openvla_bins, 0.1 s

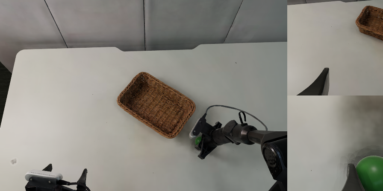R 234 192 1030, -30 32 90, 54 -72 44, 44. L -225 221 737, 12 -48 87, 99 12 -8, 99. Camera 1036, -1 -42 -91

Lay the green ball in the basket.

128 128 128 128 128 128 71 128 128 128 128 128 128 255
